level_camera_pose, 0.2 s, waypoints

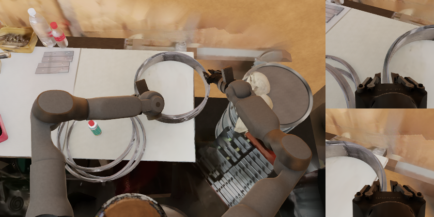R 236 1176 723, -29 63 72, 93 0 38, 27. L -97 1173 593, -23 80 55, 92 0 39, 26. Camera 1259, 2 91 40, 100 -2 0
R559794431471563572593500538027 L476793398477580555592500539026

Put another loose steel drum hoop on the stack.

R558794430470563571592500538028 L477794397477581555592500538028
